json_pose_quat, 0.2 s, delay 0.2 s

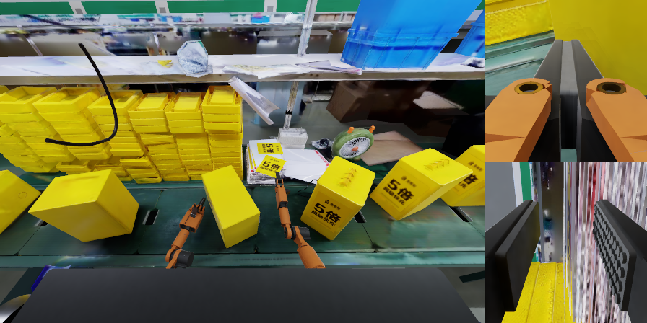R 672 -196 146, 100 0 0, 0 -1 -100, 31. L 570 231 60, 95 -21 -22, -24 -96 -13, 0. Base. Camera 54 0 886, 71 1 -70, 0 -100 -1
{"right": {"position": [0.672, -0.196, 0.146], "rotation": [0.497, -0.501, 0.501, -0.502], "gripper": 0.031}, "left": {"position": [0.570, 0.231, 0.060], "rotation": [0.025, 0.770, -0.139, 0.623], "gripper": 0.000}, "base": [0.000, 0.000, 0.000]}

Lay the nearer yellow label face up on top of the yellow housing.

{"right": {"position": [0.672, -0.196, 0.147], "rotation": [0.496, -0.501, 0.501, -0.502], "gripper": 0.030}, "left": {"position": [0.571, 0.228, 0.058], "rotation": [0.025, 0.769, -0.139, 0.623]}}
